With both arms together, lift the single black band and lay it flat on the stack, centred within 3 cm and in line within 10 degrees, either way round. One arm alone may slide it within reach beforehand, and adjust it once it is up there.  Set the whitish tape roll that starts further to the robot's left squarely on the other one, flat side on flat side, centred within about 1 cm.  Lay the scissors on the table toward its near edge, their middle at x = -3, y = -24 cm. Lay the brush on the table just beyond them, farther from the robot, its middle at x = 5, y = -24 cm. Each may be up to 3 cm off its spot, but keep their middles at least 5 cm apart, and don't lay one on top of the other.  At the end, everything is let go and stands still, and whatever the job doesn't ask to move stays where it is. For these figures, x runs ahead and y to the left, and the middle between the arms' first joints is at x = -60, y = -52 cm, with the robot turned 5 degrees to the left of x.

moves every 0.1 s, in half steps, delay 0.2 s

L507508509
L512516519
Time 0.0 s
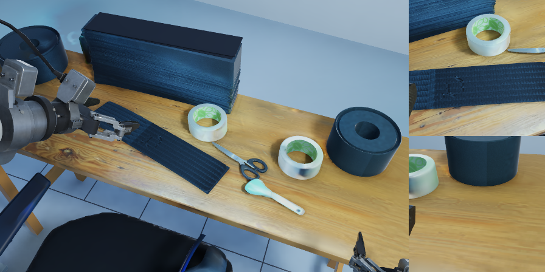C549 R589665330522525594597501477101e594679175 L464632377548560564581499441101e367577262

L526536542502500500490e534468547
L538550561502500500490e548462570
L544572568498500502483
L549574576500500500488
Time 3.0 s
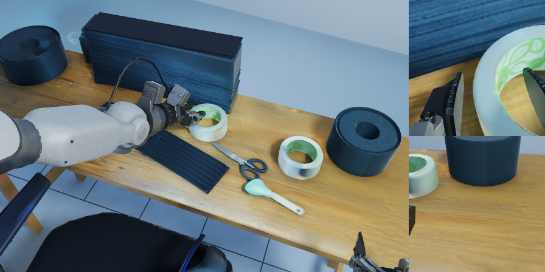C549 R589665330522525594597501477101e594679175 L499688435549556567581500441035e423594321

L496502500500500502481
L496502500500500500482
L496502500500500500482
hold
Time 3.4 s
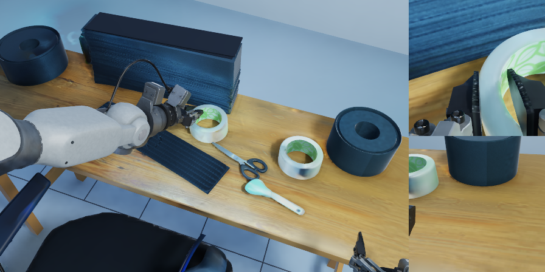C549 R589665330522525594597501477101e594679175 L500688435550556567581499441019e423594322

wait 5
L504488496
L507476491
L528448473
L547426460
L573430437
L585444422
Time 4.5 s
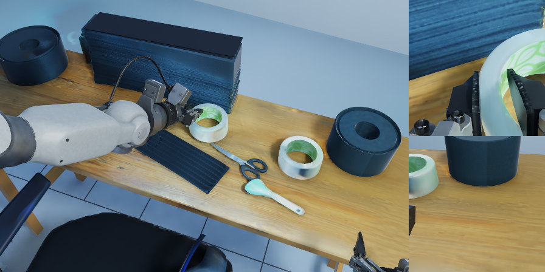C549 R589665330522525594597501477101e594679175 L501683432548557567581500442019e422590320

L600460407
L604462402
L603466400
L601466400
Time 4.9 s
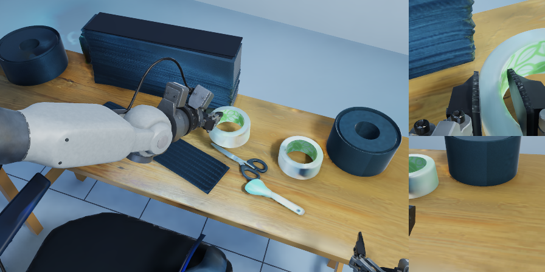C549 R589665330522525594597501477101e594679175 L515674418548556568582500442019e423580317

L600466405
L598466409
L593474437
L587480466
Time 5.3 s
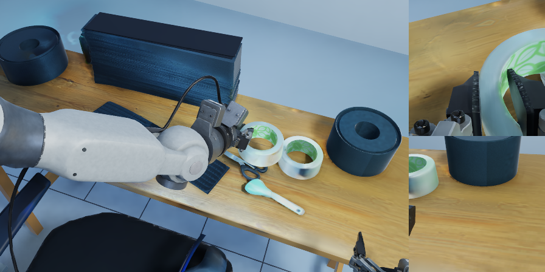C549 R589665330522525594597501477101e594679175 L532669400548556567582500442019e430575316

L573490509
L568496538
L559498551
L557496549
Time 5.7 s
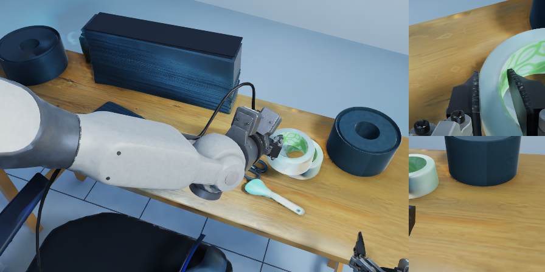C549 R589665330522525594597501477101e594679175 L548668396549557566581500441019e441575316

L541494534
L530492521
L519492508e501518508
L514492501e495514507
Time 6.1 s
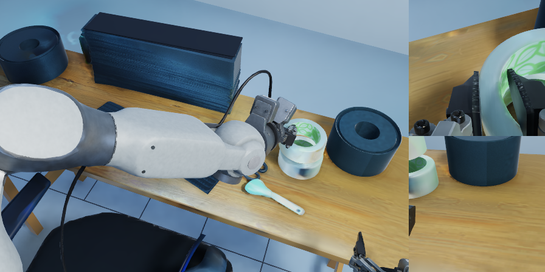C549 R589665330522525594597501477101e594679175 L556669404549556567581500441019e449580319

L508492499
L504490500
L506490499
L506490499
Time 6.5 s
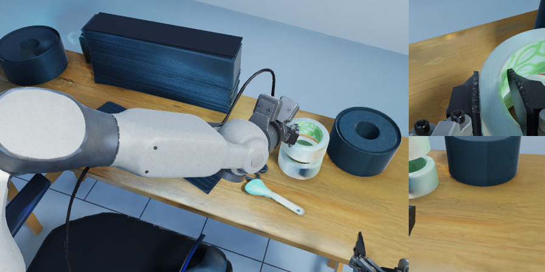C549 R589665330522525594597501477101e594679175 L557669405549556567581500441019e449582320

L506492499
L504496500
hold
hold
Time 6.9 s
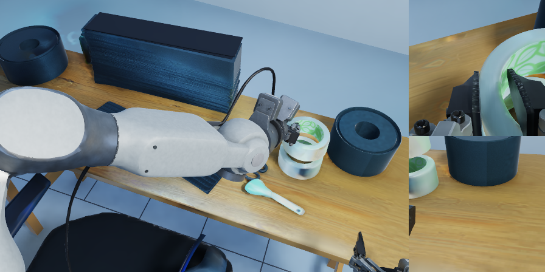C549 R589665330522525594597501477101e594679175 L557668405549556567581499441019e449582319

hold
L502506500
L502514500
L502530500
L502540500
L500538500e497534512
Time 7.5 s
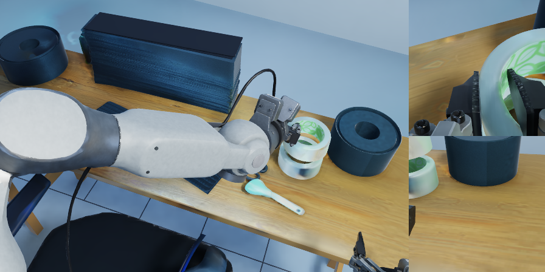C549 R589665330522525594597501477101e594679175 L558669405550555567581499441019e449583320

L500528500e493532511
L498518500
L496512502
L496506502498498500518
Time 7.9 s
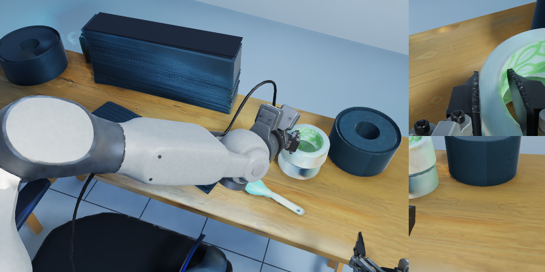C549 R589665330522525594597501477101e594679175 L559675404550556567580500440019e450588322

L496504502500498500518
L496504500500500500515
L498508498498500502505
L496508498
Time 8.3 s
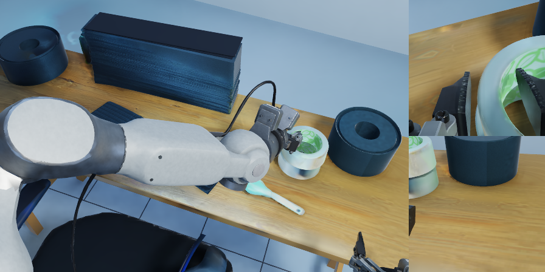C549 R589665330522525594597501477101e594679175 L559675405549555567581499441033e450588322

L496506498e494508503
L498506498e494508503
L498496496
L497482494
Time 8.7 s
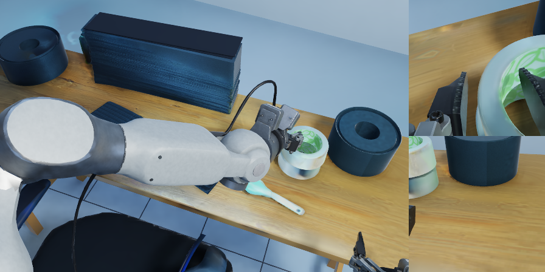C549 R589665330522525594597501477101e594679175 L559676405549556567581500441035e449588322

L492454481
L487438465
L480434440
L473438422e440454481
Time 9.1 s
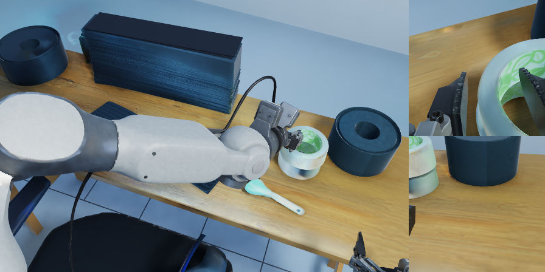C549 R589665330522525594597501477101e594679175 L557670403548556567581500442035e446585321

L478456434e450468484
L488470453
L494486476
L499492492
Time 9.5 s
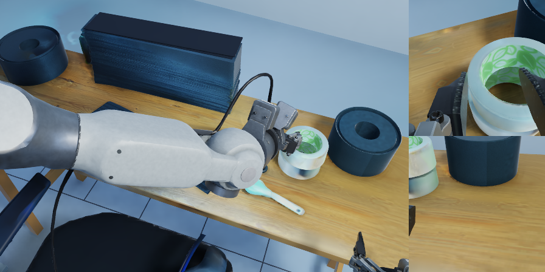C549 R589665330522525594597501477101e594679175 L553660392549556567581500441035e438577318

hold
hold
hold
hold
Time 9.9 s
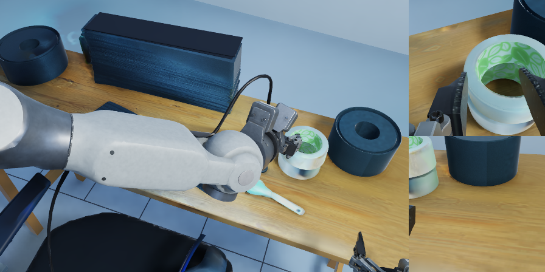C549 R589665330522525594597501477101e594679175 L552659389549556567581500441035e436576317

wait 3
L490506503499506506500
L480508506499512510500
L452510520496520522512
L432516526493530535512
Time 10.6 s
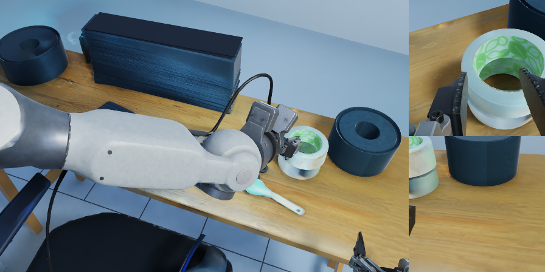C549 R589665330522525594597501477101e594679175 L551660388550558564578502438035e435575316

L415510540496534541518
L409514540494536543513
L407516543494536545518
L410516544494536545512e551464483
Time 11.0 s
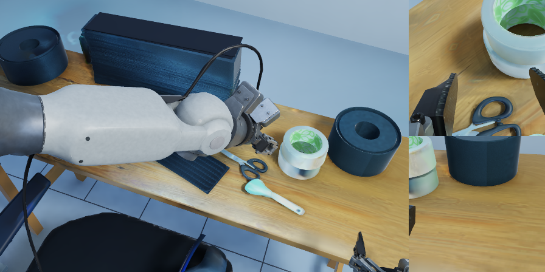C549 R589665330522525594597501477101e594679175 L538665391546575548557516420052e431571313

L413516540494538545518e573466485
L406514547496538547513
L408516546496538547518
L413518542494538547512
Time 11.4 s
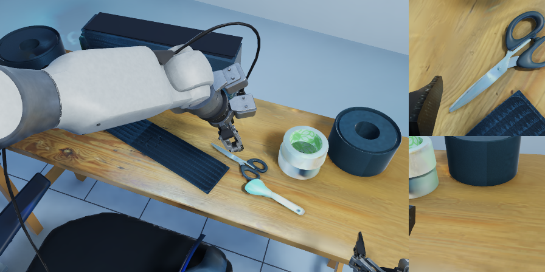C549 R589665330522525594597501477101e594679175 L520670396531590530523524406072e440566311

L415520538494538545517
L415522540494538545512
L415528538494536543511
L421532535495534539506e532560523
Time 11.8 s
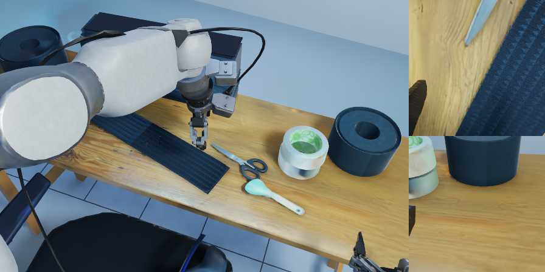C549 R589665330522525594597501477101e594679175 L501675402506598519485520403092e453571313

L419536533495532537500e518560524
L426540529493530533500
L432538526495528531500
L434534524497526528500
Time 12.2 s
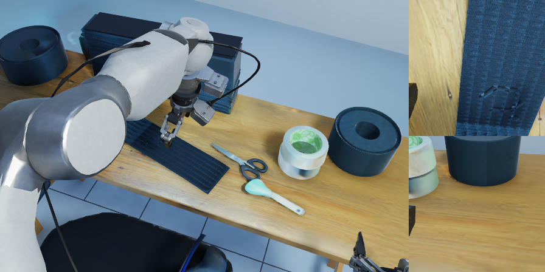C549 R589665330522525594597501477101e594679175 L483682408482597516457507410100e460582318

L453522516496518520500
L473514510497510514500
L491504509501506506500
hold
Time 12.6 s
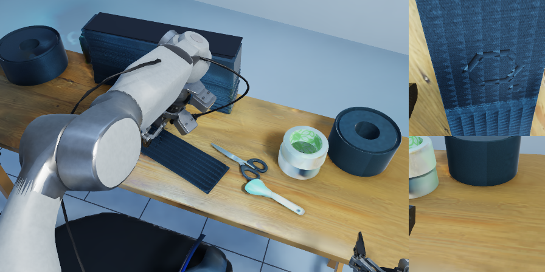C549 R589665330522525594597501477101e594679175 L471689412467593516443495418100e463591320

hold
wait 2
L498502500
L494508501
L492514501
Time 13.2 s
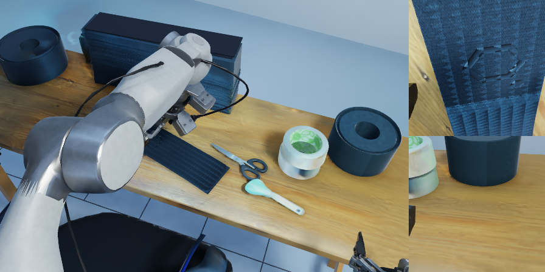C549 R589665330522525594597501477101e594679175 L471689413466593517442494419100e464592320

L492510501500498500500
L494510499
L492512501
L490514501500496500500e487514507
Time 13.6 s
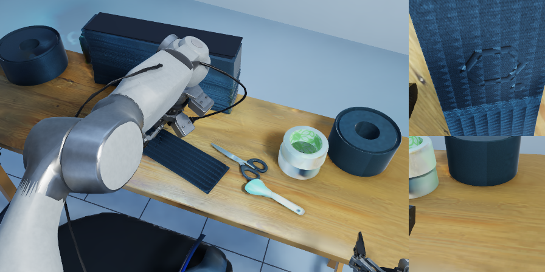C549 R589665330522525594597501477101e594679175 L470691413466593517442494419100e463592321

L492512499e485514507
L504512498
L504514500
L500516500
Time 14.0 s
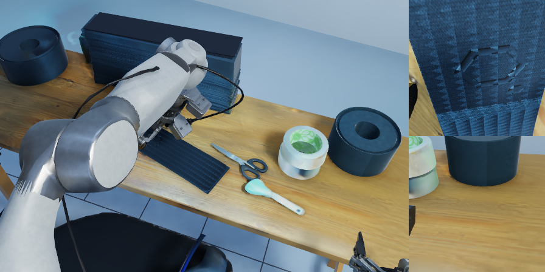C549 R589665330522525594597501477101e594679175 L468693413466592517443494418100e461594322

L500514500
L500512502
L500512500
L500510500
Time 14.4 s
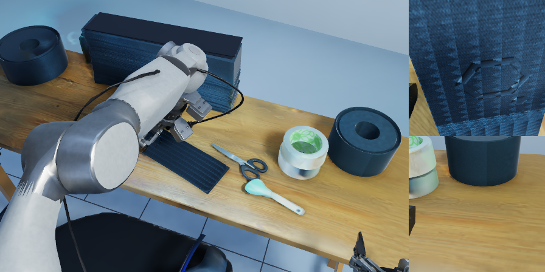C549 R589665330522525594597501477101e594679175 L468695413466593517443494418100e461595322

L500508500
L500510500e490514505
L500510500e488514505
L504512498
